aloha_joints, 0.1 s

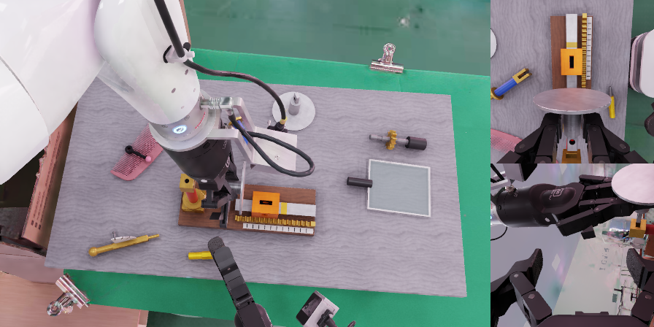R joints -163 74 108 62 38 -77 -32, 348 51 349, 81 48 34, 30 17 -94, 90. L joints 39 -90 -41 -51 28 70 -27, 442 42 292, 0 -18 -98, -100 1 0, 20. Camera 232 3 990, 34 3 -94, 8 -100 0
[0.683, -1.573, -0.715, -0.889, 0.494, 1.214, -0.465, 0.20, -2.843, 1.290, 1.888, 1.080, 0.668, -1.344, -0.556, 0.93]

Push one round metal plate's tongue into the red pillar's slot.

[0.688, -1.573, -0.712, -0.891, 0.497, 1.209, -0.465, 0.00, -2.843, 1.290, 1.888, 1.080, 0.668, -1.344, -0.556, 0.93]
